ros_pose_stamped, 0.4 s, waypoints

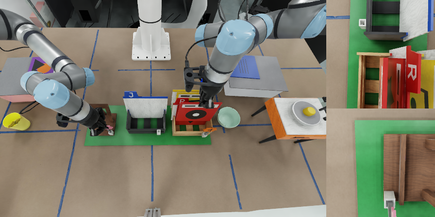R 624 -213 125, 1 21 -98, -100 3 -1, 4. L 584 205 255, 8 -1 -100, -100 3 -8, 6. Camera 853 14 801, -42 6 -91, 5 100 4
right_pose: {position: {x: 0.6242, y: -0.2134, z: 0.1253}, orientation: {x: -0.692, y: 0.715, z: 0.069, w: 0.077}}
right_gripper: {position: 0.0036}
left_pose: {position: {x: 0.5843, y: 0.2046, z: 0.2548}, orientation: {x: -0.694, y: 0.719, z: -0.032, w: 0.025}}
left_gripper: {position: 0.0059}

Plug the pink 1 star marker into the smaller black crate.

right_pose: {position: {x: 0.6246, y: -0.2138, z: 0.1265}, orientation: {x: -0.691, y: 0.715, z: 0.069, w: 0.077}}
right_gripper: {position: 0.0002}
left_pose: {position: {x: 0.5861, y: 0.2039, z: 0.2118}, orientation: {x: -0.694, y: 0.719, z: -0.033, w: 0.025}}
left_gripper: {position: 0.0000}
